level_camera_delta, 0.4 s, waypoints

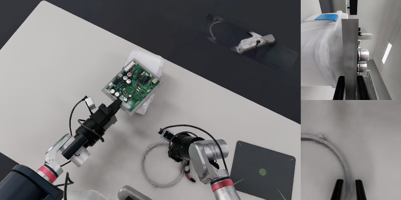R 99 1083 197, -39 89 23, 51 0 86, 17. L -121 951 338, 66 0 75, 0 -100 0, 15. Camera 1102, 0 94 35, 100 0 0

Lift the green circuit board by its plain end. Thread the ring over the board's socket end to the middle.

R500500500500500500483 L500500500500500500485
